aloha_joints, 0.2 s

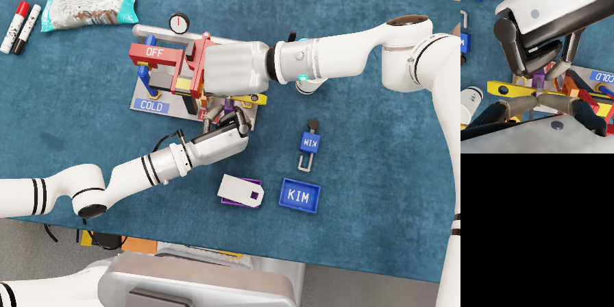R joints 83 -81 -15 -54 -124 68 28, 372 -9 171, 0 1 -100, -16 99 1, 0, tips -4 84 121, -1 110 126, -9 86 77, -27 85 72, -46 91 69. L joints -28 -112 -20 -79 126 39 105, 364 -8 122, 96 4 -28, 4 -100 0, 17, tips -2 75 133, 0 117 140, 10 86 85, 28 87 81, 46 93 78. Camera 127 -52 755, 22 4 -97, 15 -99 -1
[-0.486, -1.954, -0.355, -1.382, 2.198, 0.677, 1.838, 0.18, -0.002, 0.075, 0.133, 0.000, 0.117, 0.140, 0.010, 0.086, 0.085, 0.028, 0.087, 0.081, 0.046, 0.093, 0.078, 1.441, -1.412, -0.263, -0.950, -2.158, 1.180, 0.496, 0.00, -0.004, 0.084, 0.121, -0.001, 0.110, 0.126, -0.009, 0.086, 0.077, -0.027, 0.085, 0.072, -0.046, 0.091, 0.069]

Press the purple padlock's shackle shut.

[-0.486, -1.953, -0.356, -1.382, 2.201, 0.678, 1.839, 0.00, -0.002, 0.075, 0.133, 0.000, 0.117, 0.140, 0.010, 0.086, 0.085, 0.028, 0.087, 0.081, 0.046, 0.093, 0.078, 1.429, -1.436, -0.266, -0.927, -2.161, 1.181, 0.490, 0.00, -0.004, 0.084, 0.121, -0.001, 0.110, 0.126, -0.009, 0.086, 0.077, -0.027, 0.085, 0.072, -0.046, 0.091, 0.069]
